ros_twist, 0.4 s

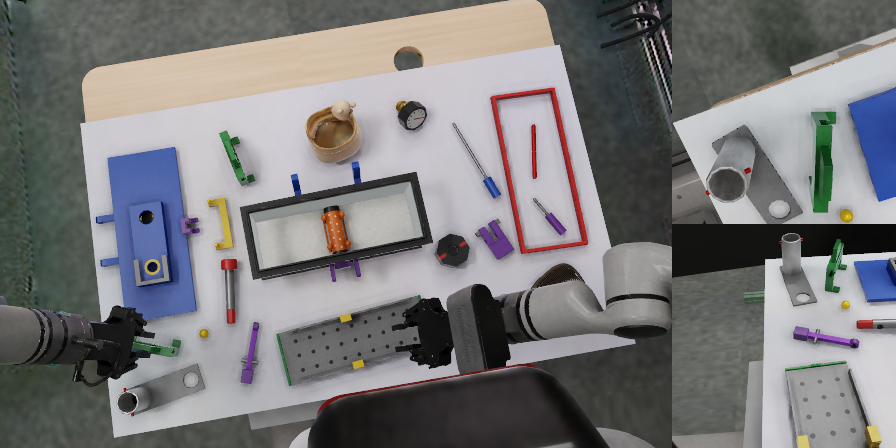R 142 -59 112, -1 64 -77, 100 -2 -3, 24. L 193 290 128, -9 -28 -96, 94 -34 1, 21. Camera 155 35 984, 18 -3 -98, -17 -98 0

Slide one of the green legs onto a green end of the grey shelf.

right_twist: {linear: {x: -0.018, y: -0.013, z: -0.170}, angular: {x: 0.04, y: -0.08, z: 0.21}}
right_gripper: {position: 0.023}
left_twist: {linear: {x: 0.000, y: 0.000, z: 0.000}, angular: {x: 0.00, y: 0.00, z: 0.00}}
left_gripper: {position: 0.020}
